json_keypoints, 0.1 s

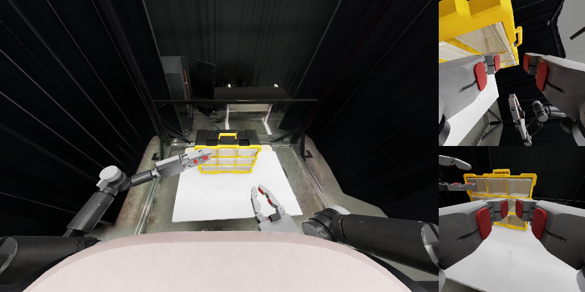R 335 -197 222, 96 25 -7, 26 -97 0, 23. L 500 55 294, 44 -90 -3, -24 -15 96, 60. Base. Camera 78 -1 843, 66 -1 -75, -1 -100 0
{"right": {"points": [219.0, -227.9, 229.7, 329.2, -176.4, 221.8, 340.2, -218.1, 221.8]}, "left": {"points": [447.0, 162.5, 298.1, 490.4, 48.7, 332.3, 509.4, 61.0, 255.5]}, "base": [0.0, 0.0, 0.000]}

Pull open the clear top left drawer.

{"right": {"points": [218.9, -228.0, 229.7, 329.1, -176.4, 221.8, 340.2, -218.5, 221.8]}, "left": {"points": [448.6, 162.6, 297.5, 492.0, 48.8, 331.6, 510.9, 61.0, 255.1]}, "base": [0.1, -0.1, 0.000]}
